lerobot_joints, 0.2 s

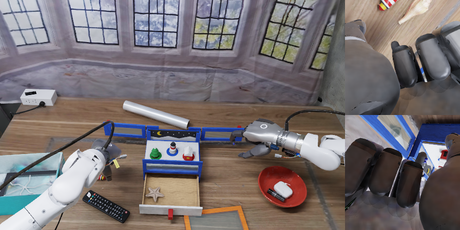R joints -3 -64 -69 -71 -34 44 -13, 606 -216 152, 23 34 -91, -80 -47 -37, 34, tips -50 -139 237, -46 -183 236, -17 -140 136, 2 -141 135, 18 -144 125. L joints 38 51 37 -115 63 16 -49, 559 228 79, 4 33 -94, 100 1 5, 47, tips -64 137 229, -64 196 229, -28 144 137, -6 148 132, 11 151 128. Camera -40 31 918, 72 -2 -69, 0 -100 3
{"right_j1.pos": -3.4, "right_j2.pos": -64.2, "right_j3.pos": -68.9, "right_j4.pos": -71.1, "right_j5.pos": -33.6, "right_j6.pos": 44.1, "right_j7.pos": -13.2, "right_grip.pos": 36, "right_thumb_x.pos": -49.6, "right_thumb_y.pos": -139.0, "right_thumb_z.pos": 236.6, "right_index_x.pos": -45.7, "right_index_y.pos": -182.8, "right_index_z.pos": 236.0, "right_middle_x.pos": -16.7, "right_middle_y.pos": -140.1, "right_middle_z.pos": 135.6, "right_ring_x.pos": 2.2, "right_ring_y.pos": -140.6, "right_ring_z.pos": 134.7, "right_little_x.pos": 18.1, "right_little_y.pos": -144.3, "right_little_z.pos": 124.7, "left_j1.pos": 38.3, "left_j2.pos": 50.9, "left_j3.pos": 37.1, "left_j4.pos": -114.6, "left_j5.pos": 62.8, "left_j6.pos": 16.5, "left_j7.pos": -49.3, "left_grip.pos": 49, "left_thumb_x.pos": -64.2, "left_thumb_y.pos": 136.6, "left_thumb_z.pos": 229.1, "left_index_x.pos": -63.5, "left_index_y.pos": 195.6, "left_index_z.pos": 229.1, "left_middle_x.pos": -27.6, "left_middle_y.pos": 143.9, "left_middle_z.pos": 136.6, "left_ring_x.pos": -6.2, "left_ring_y.pos": 147.7, "left_ring_z.pos": 132.5, "left_little_x.pos": 11.4, "left_little_y.pos": 151.5, "left_little_z.pos": 127.8}

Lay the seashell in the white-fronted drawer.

{"right_j1.pos": -3.4, "right_j2.pos": -64.2, "right_j3.pos": -68.9, "right_j4.pos": -71.1, "right_j5.pos": -33.6, "right_j6.pos": 44.1, "right_j7.pos": -13.2, "right_grip.pos": 39, "right_thumb_x.pos": -49.4, "right_thumb_y.pos": -139.4, "right_thumb_z.pos": 236.5, "right_index_x.pos": -45.5, "right_index_y.pos": -182.1, "right_index_z.pos": 235.8, "right_middle_x.pos": -16.7, "right_middle_y.pos": -140.1, "right_middle_z.pos": 135.6, "right_ring_x.pos": 2.2, "right_ring_y.pos": -140.6, "right_ring_z.pos": 134.7, "right_little_x.pos": 18.1, "right_little_y.pos": -144.3, "right_little_z.pos": 124.7, "left_j1.pos": 33.4, "left_j2.pos": 52.3, "left_j3.pos": 38.2, "left_j4.pos": -106.8, "left_j5.pos": 60.7, "left_j6.pos": 7.0, "left_j7.pos": -44.8, "left_grip.pos": 48, "left_thumb_x.pos": -64.2, "left_thumb_y.pos": 136.6, "left_thumb_z.pos": 229.1, "left_index_x.pos": -63.6, "left_index_y.pos": 195.6, "left_index_z.pos": 229.1, "left_middle_x.pos": -27.6, "left_middle_y.pos": 143.8, "left_middle_z.pos": 136.7, "left_ring_x.pos": -6.2, "left_ring_y.pos": 147.7, "left_ring_z.pos": 132.5, "left_little_x.pos": 11.3, "left_little_y.pos": 151.6, "left_little_z.pos": 127.7}
